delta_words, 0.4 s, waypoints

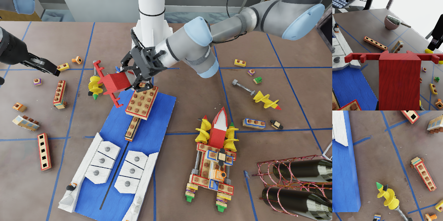R -376 431 340, 11 96 26, -95 2 32, 50. L -133 466 329, -78 61 -11, -47 -47 74, 56. Camera 705, 4 91 42, 100 -5 0

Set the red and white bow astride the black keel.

R left 107 down 122 away 15 tipaway 11 ccw 29 tipleft 1 open 1 L right 2 up 7 near 60 tipnear 30 cw 25 tipright 17 close 40
